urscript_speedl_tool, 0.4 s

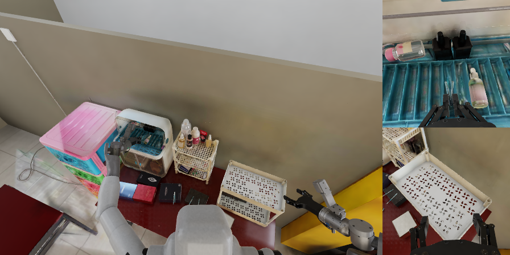R 481 792 319, -32 58 75, 92 0 40, 72. L -350 954 777, 27 56 78, 95 0 -33, 7. Camera 1273, 1 73 68, 100 -1 0

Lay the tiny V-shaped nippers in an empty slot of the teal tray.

speedl(in_tool([0.000, 0.000, 0.000, 0.00, 0.00, 0.00]), a=5) # right
rq_move(0) # right
speedl(in_tool([-0.001, 0.000, 0.000, 0.00, 0.01, 0.00]), a=5) # left
rq_move(178) # left
